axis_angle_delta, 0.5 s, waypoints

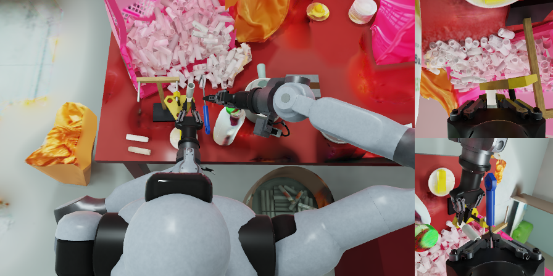R 429 -37 311, 33 73 -60, -15 67 73, 4. L 499 18 167, 98 3 -19, -1 100 9, 16. Camera -39 -33 1208, 36 -1 -93, 0 -100 1

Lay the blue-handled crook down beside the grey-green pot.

right position: 0.0 0.0 0.0; gripper: 0.0
left position: -0.1 0.2 -0.2; rotation: -0.93 0.33 -0.18 0.9; gripper: 3.1
